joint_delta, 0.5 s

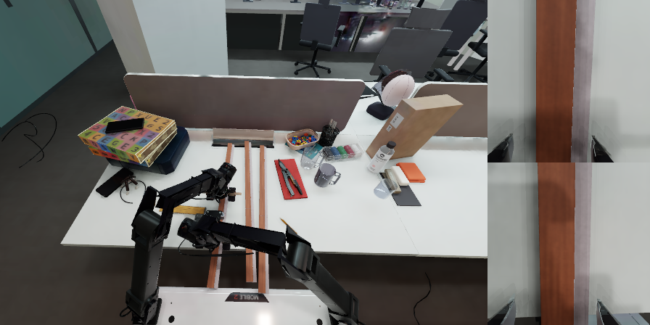R joints 69 133 109 -61 19 69, 219 113 32, 30 -3 -95, -3 -100 2, 53. L joints -29 119 88 -41 -10 -26, 412 106 28, 30 1 -95, -2 -100 -1, 48. Camera -59 14 813, 66 0 -76, 2 -100 2

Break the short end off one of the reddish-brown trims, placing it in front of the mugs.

R500506484523503500495 L500510487525501502496
